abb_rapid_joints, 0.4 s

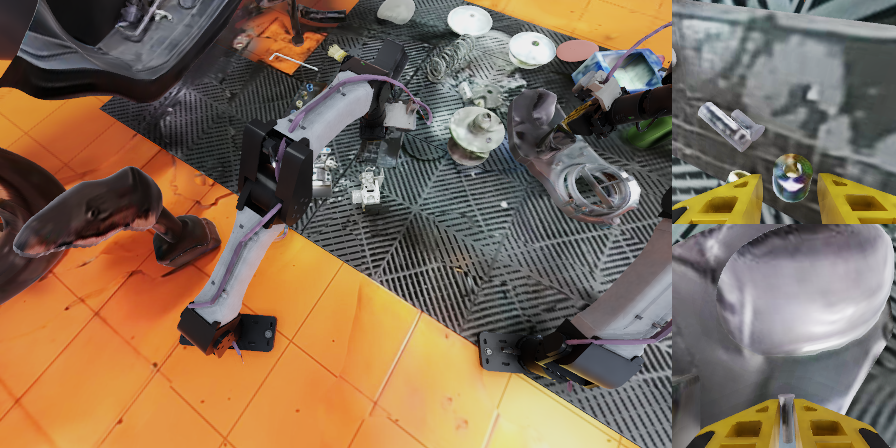R joints -24 147 131 -57 -27 -75, 541 -469 54, 43 30 -85, 78 -60 18, 7. L joints -30 155 142 -52 -2 62, 531 7 23, 38 -19 -91, -92 -1 -38, 28. Camera 75 68 565, 30 5 -95, 7 -100 -3
T_ROB_R: MoveAbsJ [-24.0,146.6,131.3,-57.3,-26.7,-74.8], vmax, fine, tool0;
T_ROB_R: g_MoveTo 6.6;
T_ROB_L: MoveAbsJ [-30.2,154.8,141.5,-51.8,-1.9,61.7], vmax, fine, tool0;
T_ROB_L: g_MoveTo 27.7;

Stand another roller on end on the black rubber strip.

T_ROB_R: MoveAbsJ [-24.2,148.9,131.6,-56.7,-26.8,-75.1], vmax, fine, tool0;
T_ROB_R: g_MoveTo 0.0;
T_ROB_L: MoveAbsJ [-30.7,155.5,142.3,-51.2,-1.2,61.0], vmax, fine, tool0;
T_ROB_L: g_MoveTo 26.9;
